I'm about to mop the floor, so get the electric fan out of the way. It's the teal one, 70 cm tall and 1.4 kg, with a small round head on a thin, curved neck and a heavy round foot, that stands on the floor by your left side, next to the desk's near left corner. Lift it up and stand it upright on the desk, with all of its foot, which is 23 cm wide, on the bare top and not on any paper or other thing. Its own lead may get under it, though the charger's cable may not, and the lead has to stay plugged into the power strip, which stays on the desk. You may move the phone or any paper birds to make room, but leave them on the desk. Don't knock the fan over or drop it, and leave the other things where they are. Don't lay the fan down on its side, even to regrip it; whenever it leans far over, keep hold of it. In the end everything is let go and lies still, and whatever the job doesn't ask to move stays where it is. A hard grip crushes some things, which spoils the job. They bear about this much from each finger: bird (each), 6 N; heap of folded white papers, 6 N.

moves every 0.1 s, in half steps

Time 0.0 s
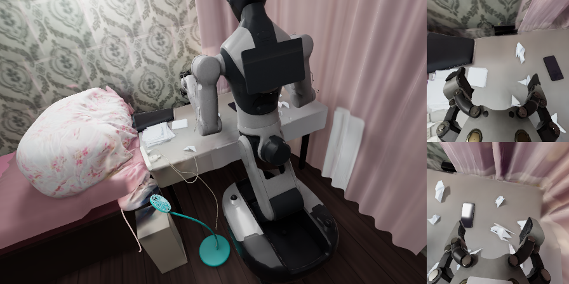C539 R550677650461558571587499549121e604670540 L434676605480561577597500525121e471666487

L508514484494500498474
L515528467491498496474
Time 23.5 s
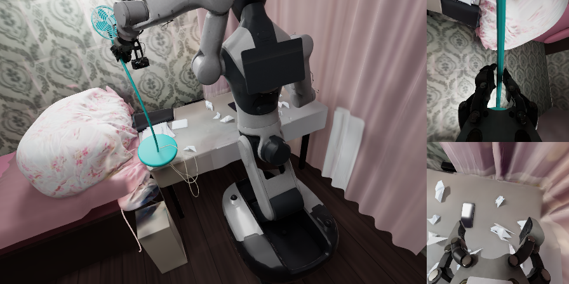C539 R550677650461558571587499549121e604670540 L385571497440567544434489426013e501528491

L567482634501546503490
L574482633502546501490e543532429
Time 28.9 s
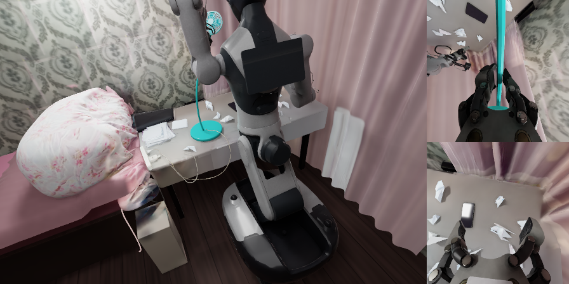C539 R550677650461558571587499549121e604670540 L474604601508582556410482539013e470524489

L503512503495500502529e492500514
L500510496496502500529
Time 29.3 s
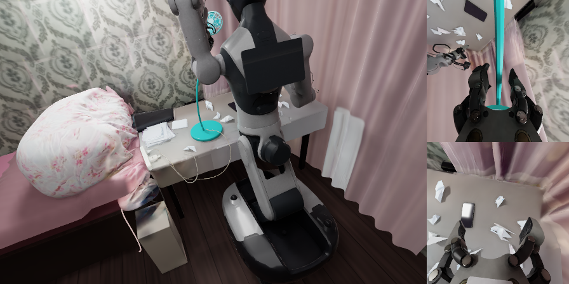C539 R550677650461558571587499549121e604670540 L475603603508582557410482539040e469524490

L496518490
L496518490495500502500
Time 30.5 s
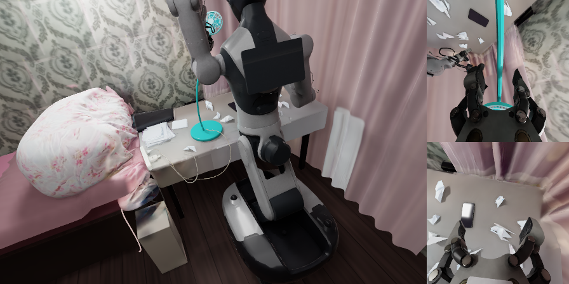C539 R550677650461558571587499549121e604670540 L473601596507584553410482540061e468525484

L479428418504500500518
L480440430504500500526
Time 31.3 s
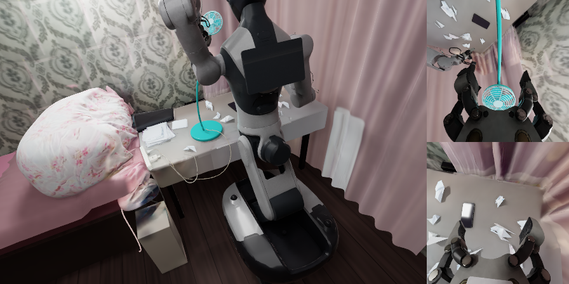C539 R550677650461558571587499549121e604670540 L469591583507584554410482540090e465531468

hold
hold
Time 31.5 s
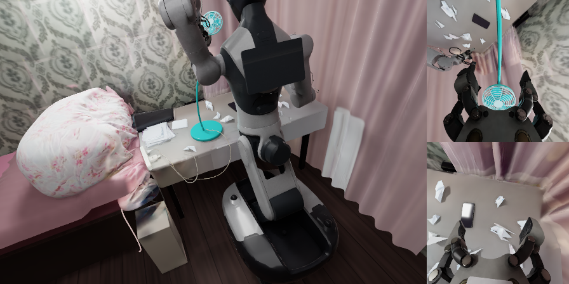C539 R550677650461558571587499549121e604670540 L469591583507584554410482540090e465531468

hold
hold
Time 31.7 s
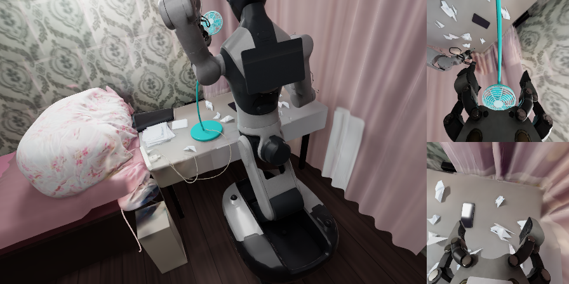C539 R550677650461558571587499549121e604670540 L469591583507584554410482540090e465531468

hold
hold
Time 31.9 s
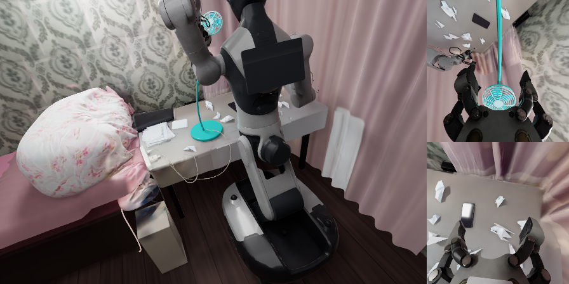C539 R550677650461558571587499549121e604670540 L469591583507584554410482540090e465531468

hold
hold
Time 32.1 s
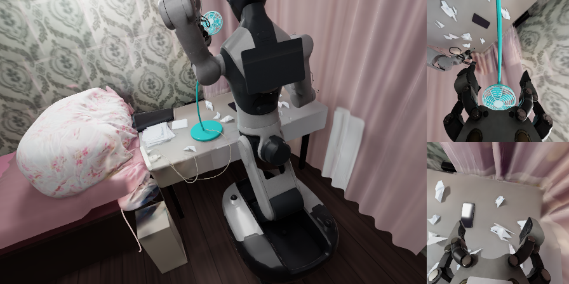C539 R550677650461558571587499549121e604670540 L469591583507584554410482540090e465531468

hold
hold
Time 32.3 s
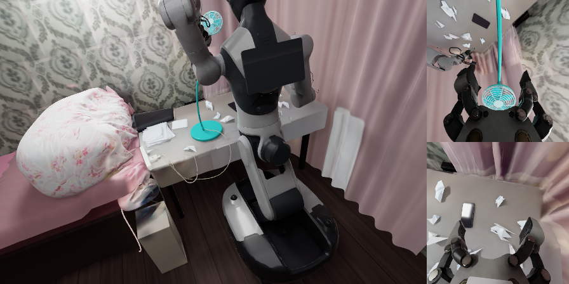C539 R550677650461558571587499549121e604670540 L469591583507584554410482540090e465531468

done
